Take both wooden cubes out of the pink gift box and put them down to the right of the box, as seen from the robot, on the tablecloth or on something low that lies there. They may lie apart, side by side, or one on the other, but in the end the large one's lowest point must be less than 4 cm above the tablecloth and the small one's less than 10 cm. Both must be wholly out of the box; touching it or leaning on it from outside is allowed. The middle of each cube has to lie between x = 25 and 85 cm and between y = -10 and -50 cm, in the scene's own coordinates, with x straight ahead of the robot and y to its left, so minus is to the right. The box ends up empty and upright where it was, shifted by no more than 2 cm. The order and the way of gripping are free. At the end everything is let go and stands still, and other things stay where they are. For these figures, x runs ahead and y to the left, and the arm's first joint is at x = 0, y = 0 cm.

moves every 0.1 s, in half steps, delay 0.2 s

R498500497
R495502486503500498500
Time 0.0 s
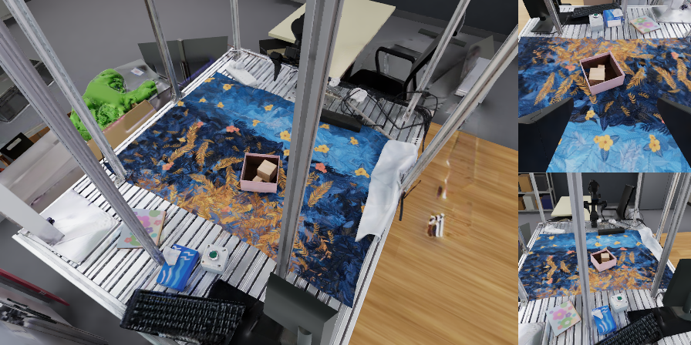C554 R525681489463564433412499548087

R489504471505500494500
R482506454506498491500
R478512439507498490500
R474520430509498489500
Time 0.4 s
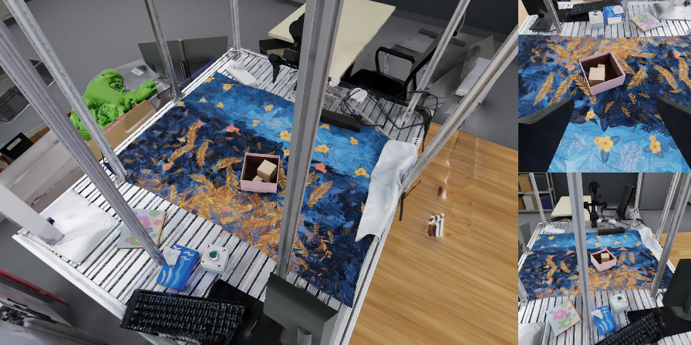C554 R524682485464566434412500548086

R470530421511500487500
R468542415511500485500
R469554409513500483500
R470566411513500483500
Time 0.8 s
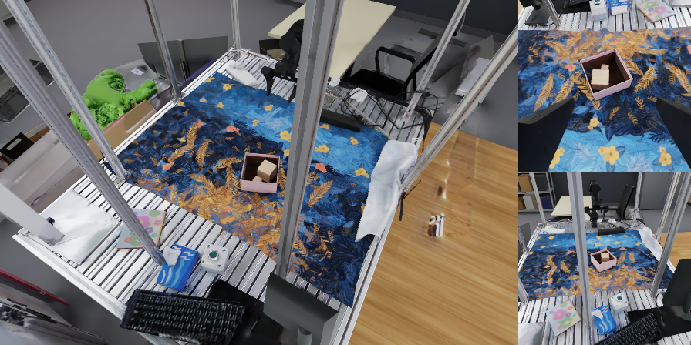C554 R518688471470574439412504547086

R471578412514500485500
R476586416514498485500
R479590424513500483500
R484592433511500485500
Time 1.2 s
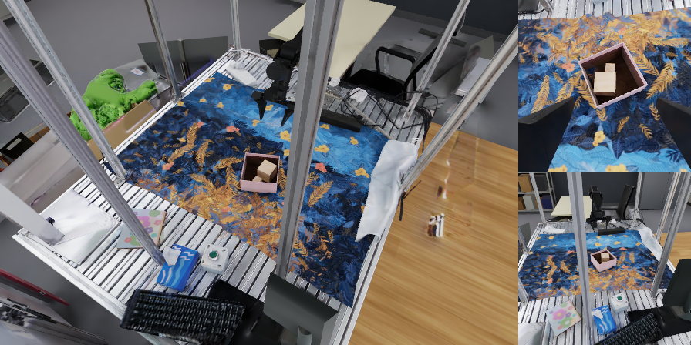C554 R512702453479582447413509548086

R487588445511500487500
R490580455510500490500
R494568467509502491500
R498552477505502494500
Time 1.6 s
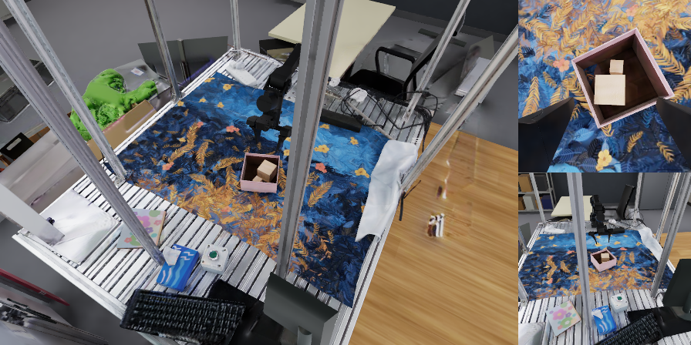C554 R509721441487588455414513549086

R499532486504500495500
R500512493
hold
hold
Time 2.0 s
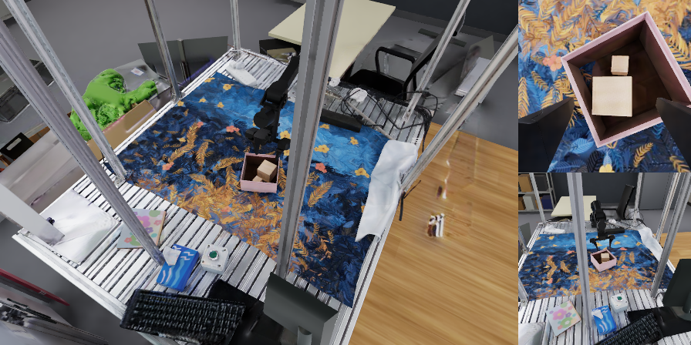C554 R509731437490590458415514550086

hold
hold
R499508496500500500485
R499516488500500500485
R499522486500500500493
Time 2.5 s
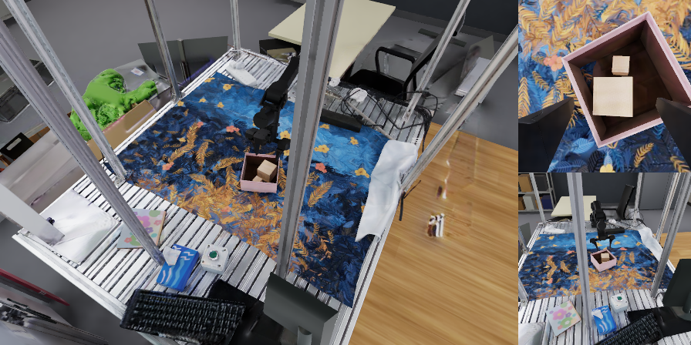C554 R509731437491590458415514550082

R498524487500500500509
R495524486
R498524487
R499524488
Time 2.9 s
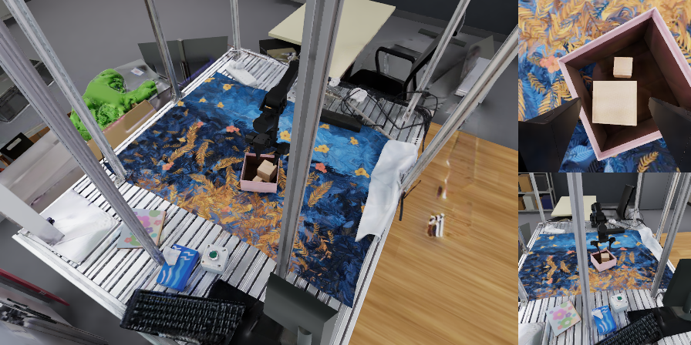C554 R508735435491591458415514550070

R497524490
R497526490
R496526491500502500500
R496524491
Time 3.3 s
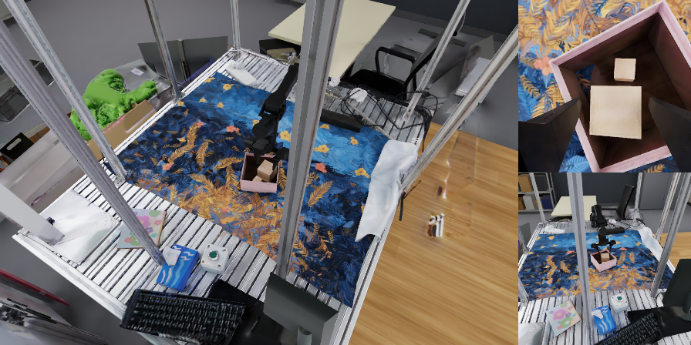C554 R508740433491590458415515550070

R497522492
R498516494
R499514496
R498508497
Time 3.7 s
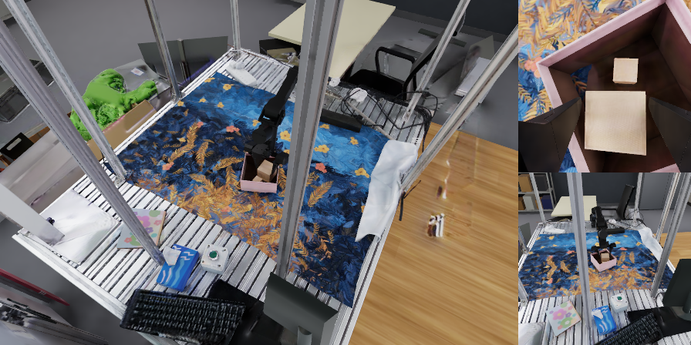C554 R507745431491591459415515551070

hold
hold
hold
hold
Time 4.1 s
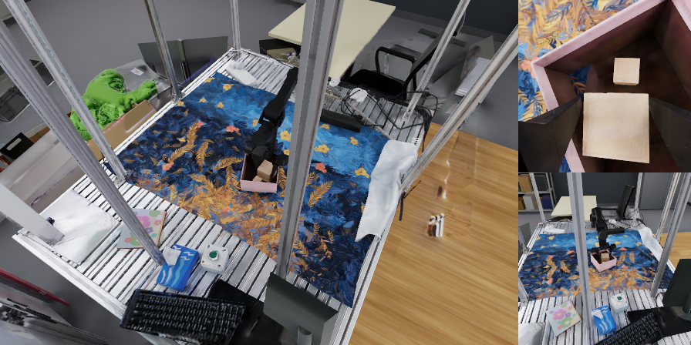C554 R507746431491590458415515551070

R498500501500500500460
R498500501500500500460
R500502500500500500460
R500502500500500500460
R500500500500500500460
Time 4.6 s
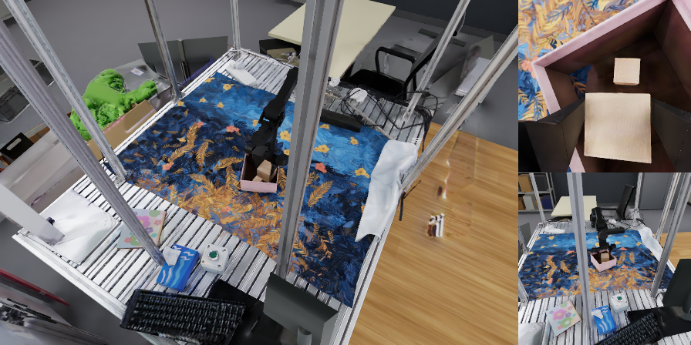C554 R507746431491590458415515551059

R500500500500500500460
R497484500498500501490
R493466500495502504490
R484436505491500504490
R479414505487498507490
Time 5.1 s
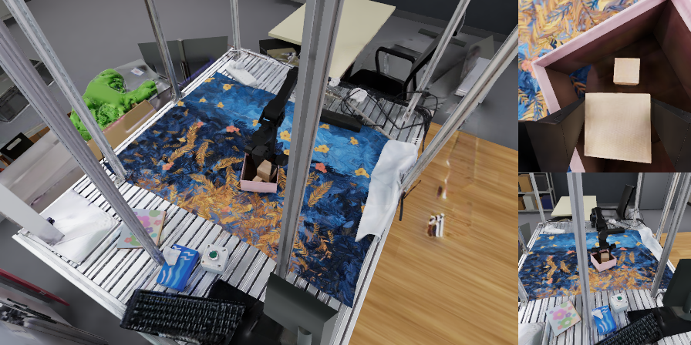C554 R507745431490590458415515551059

R469410522489498508490
R466412535491496509490
R464420543495498506490
R464430549494500505490
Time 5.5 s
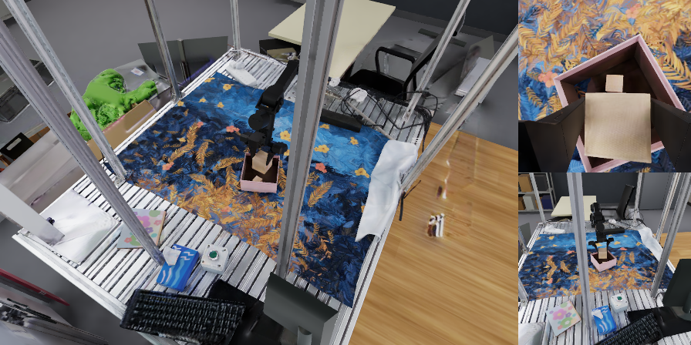C554 R502730434486587452414514550059

R474448539
R483464527498502501490
R494480512
R500492503
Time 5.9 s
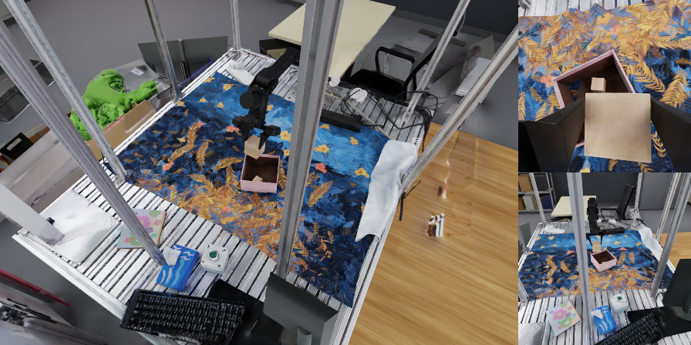C554 R495718442484585449414514549059

hold
R499496498
R500496500
R499496498
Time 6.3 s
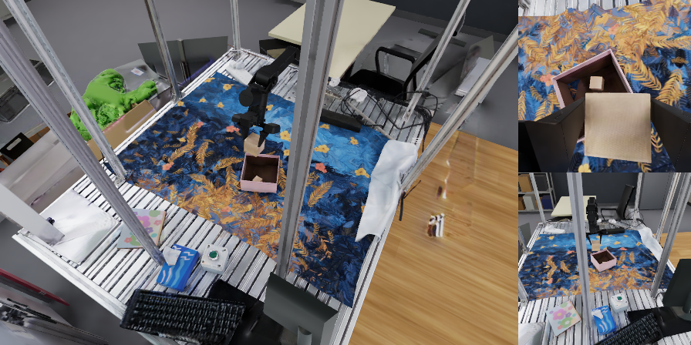C554 R495717443484585449414514550059

R500498500
hold
hold
hold
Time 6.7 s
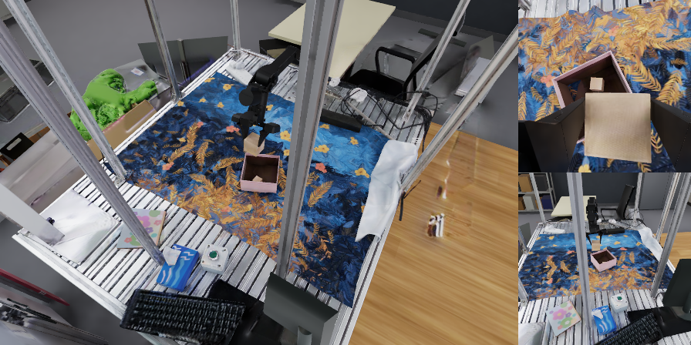C554 R494716442484585449414513549059

R451526528505516496490
R352584595512548489490
R279630665514574482490
R351590622511550487490
R418554581507530493490
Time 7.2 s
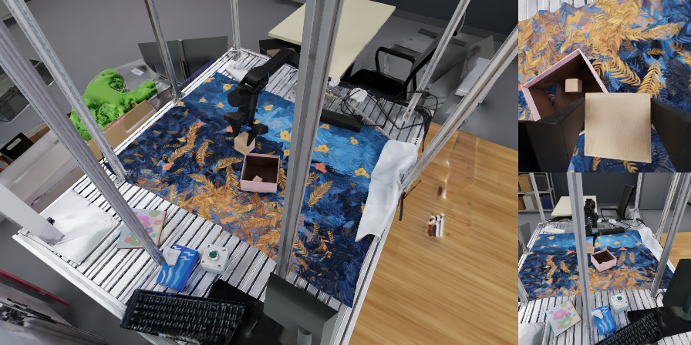C554 R477726454479587457426515566059

R474518526502510499490
R483508515
R495504506
R504496495
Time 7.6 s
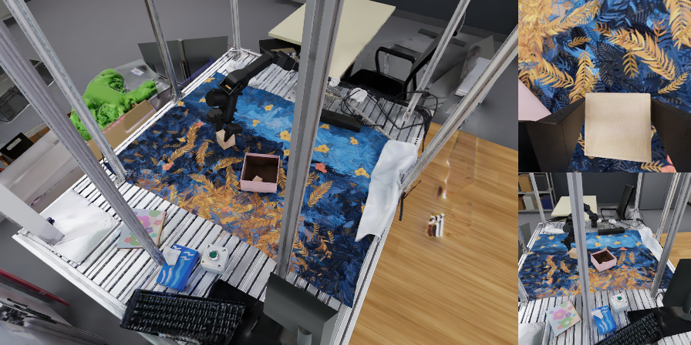C554 R460737470474590466443514581059

hold
hold
hold
hold
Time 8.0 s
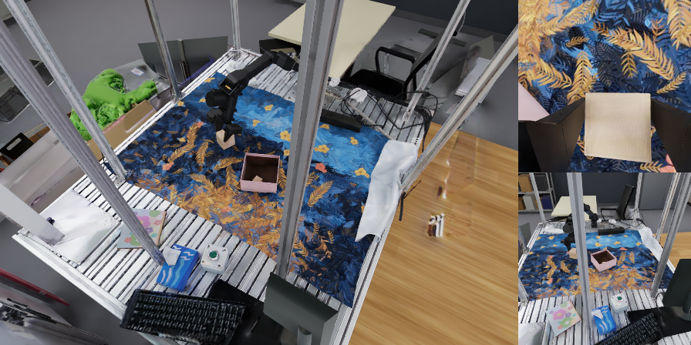C554 R460737470474590466443514581059

hold
R499508498
R499518498
R500524500
R500524500
R500522500
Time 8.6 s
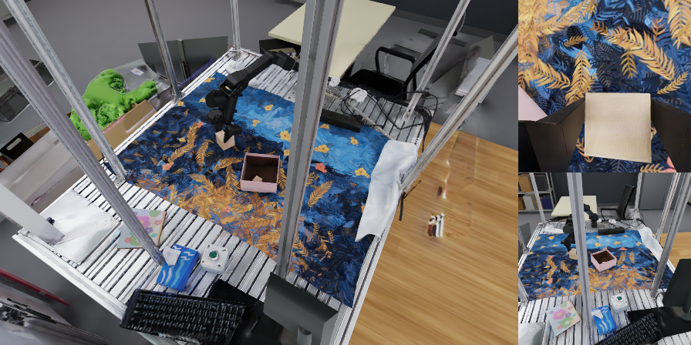C554 R460739470474590466443514581059

R500526500
R500524500
R500524500
R500522500
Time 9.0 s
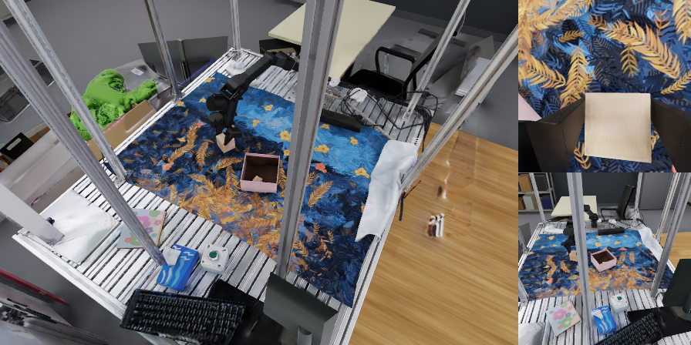C554 R460743470474590466443514581059

R500516500
R500510500500500497521
R500506500500500497521
R502502499500500500520
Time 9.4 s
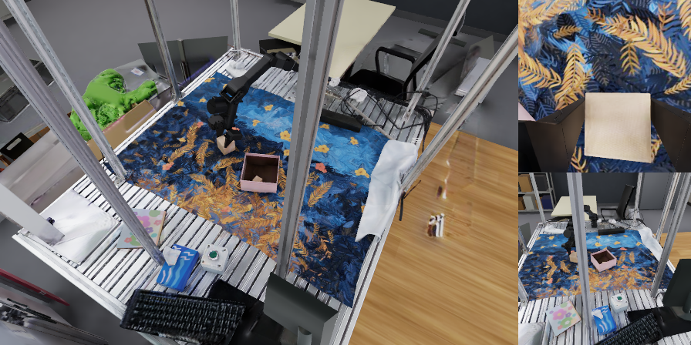C554 R460746470474590466443514581059

hold
R503504500
hold
hold
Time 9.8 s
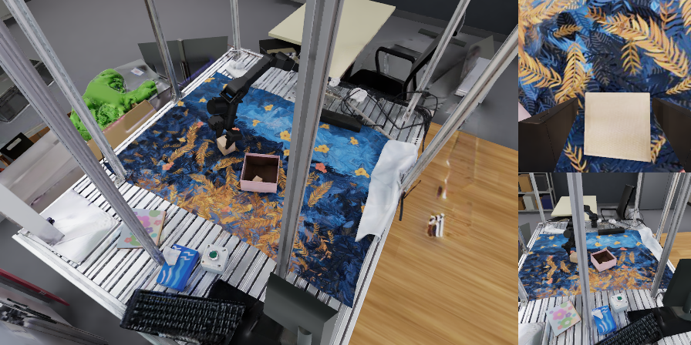C554 R460747470474590466443515581077

hold
R501490502
R504476505
R507454510
R511440515
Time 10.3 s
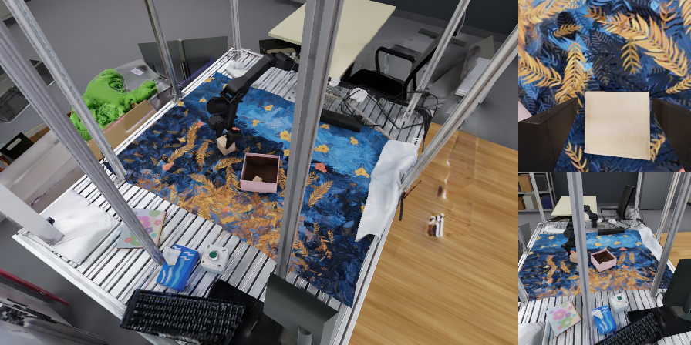C554 R460746470475591466443514581077

R511446515
R509460513
R506480508
R502496503
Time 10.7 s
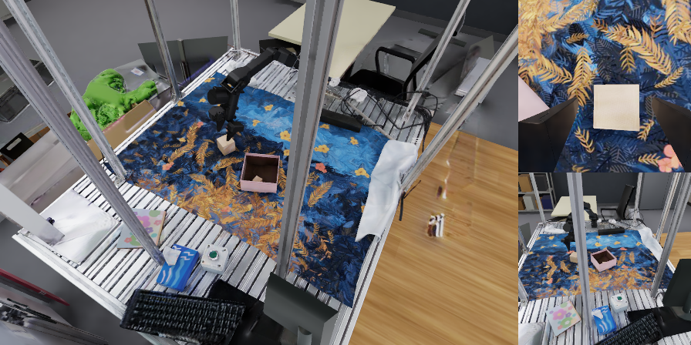C554 R462735472474590466443514581077

hold
hold
R513500481501496502500
R554500429500484507500
R610500366499468513500
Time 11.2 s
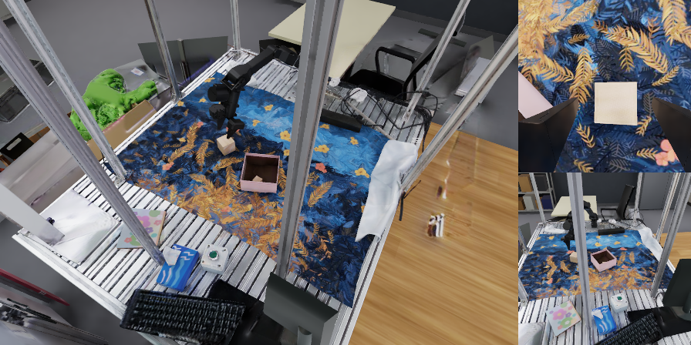C554 R463733472474590466443514581077

R657500332497458517500
R676498338496456518500
R664498372496464515500
R613496421497476510500
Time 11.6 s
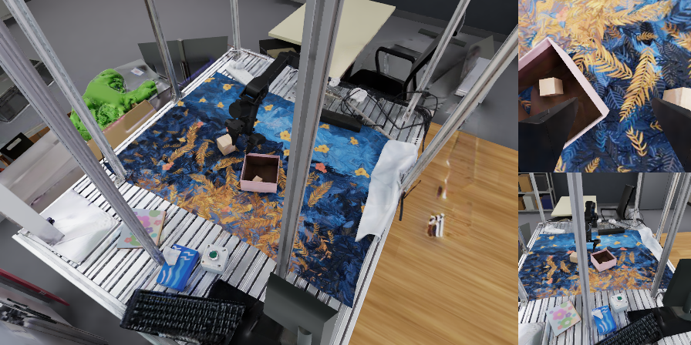C554 R486734447475588459425509565077

R547498469498490504500
R505500496
R495502504
hold
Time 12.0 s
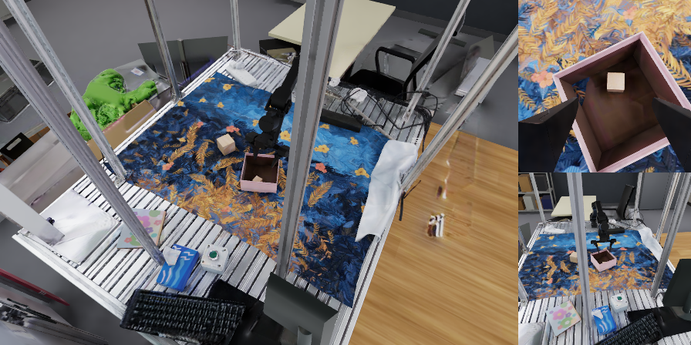C554 R505733433476585454416505553077

hold
hold
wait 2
R497506492500500500469
R492514486500500500469
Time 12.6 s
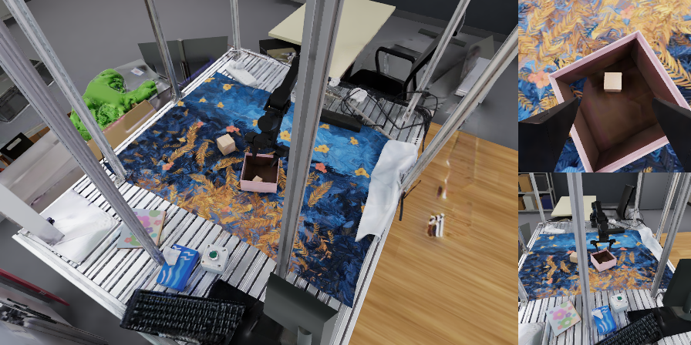C554 R505734433476585454416505554077

R490520483500500500480
R491524484
R493520483500500500505
R491522484
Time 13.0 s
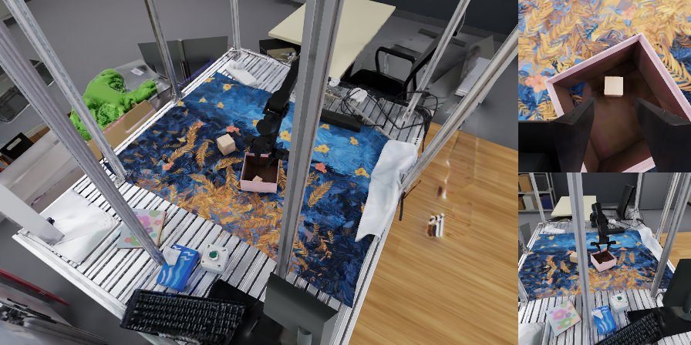C554 R503736430476585454416505554044

R492524486
R492526486
R492526486
R492526489
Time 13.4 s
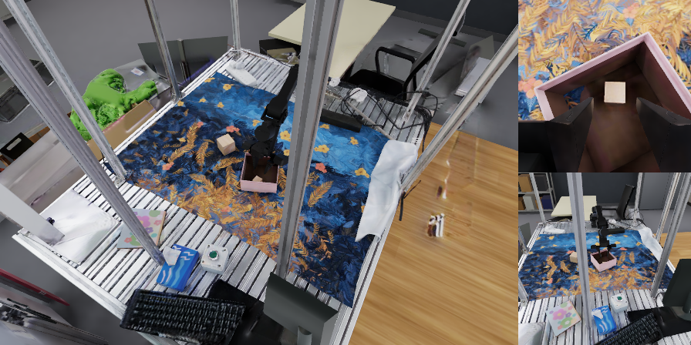C554 R502741428476585454416505554045

R493526490
R496528491
R497528492
R496526495
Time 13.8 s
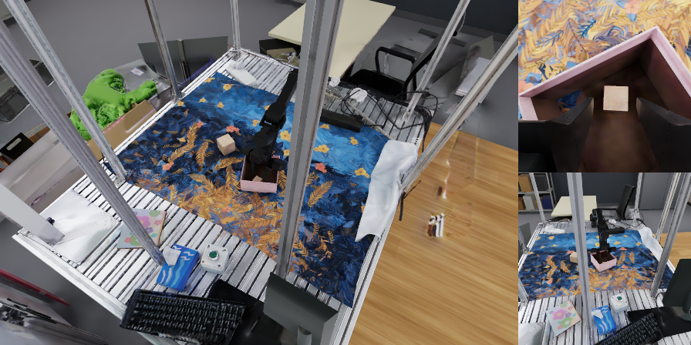C554 R501746426476585454416505554045

R498522497
R499516498
R500508497
R500506500
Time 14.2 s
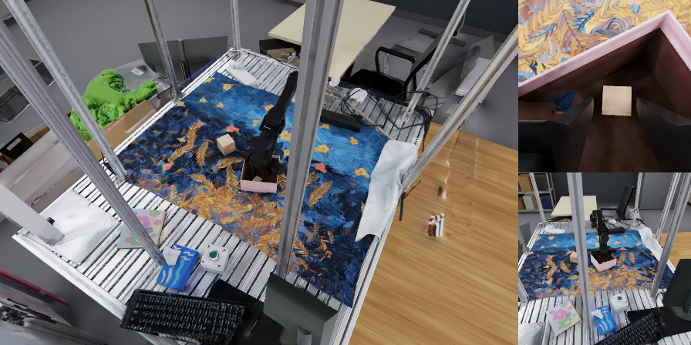C554 R500751425476585454416505554045

R500506500
hold
R501504502
R501502502500500500460
R501504502500500500460
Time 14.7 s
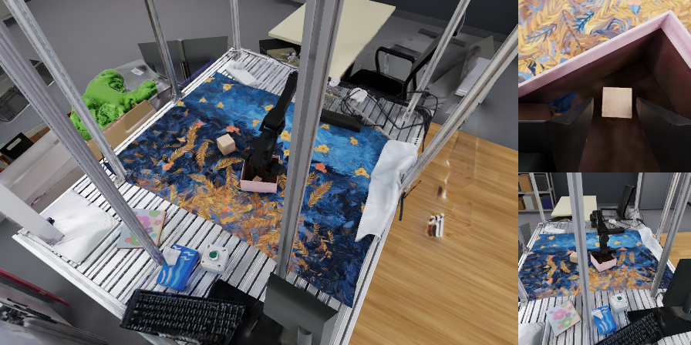C554 R500751424475585454416505553045

R500502500500500500468
R500502500500500500474
R500500500500500500474
R500500500500500500474
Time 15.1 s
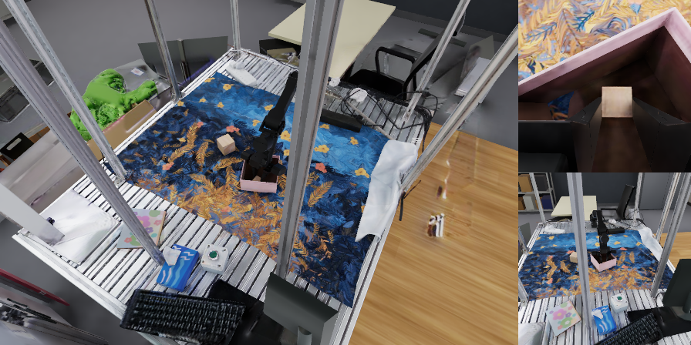C554 R500752425475585454415505553026

R500480500
R501460502498500501490
R500428510497500502490
R497402517495498504490
R493404537498498501490
